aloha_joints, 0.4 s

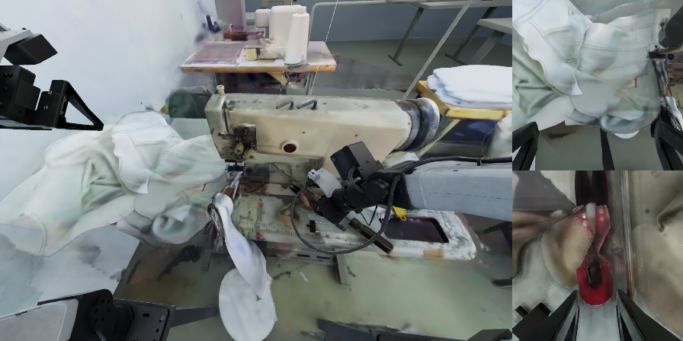R joints 25 97 48 -22 -7 -17, 297 -148 18, 25 25 -93, 69 -73 -1, 33. L joints 13 76 99 -84 7 12, 271 354 322, 49 -1 -87, 0 -100 1, 98. Camera 61 5 476, 62 9 -78, 9 -100 -5
[0.232, 1.328, 1.730, -1.471, 0.119, 0.203, 1.00, 0.439, 1.687, 0.840, -0.385, -0.120, -0.293, 0.34]

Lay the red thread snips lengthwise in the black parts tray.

[0.232, 1.328, 1.730, -1.471, 0.119, 0.203, 1.00, 0.459, 1.716, 0.867, -0.368, -0.102, -0.278, 0.35]
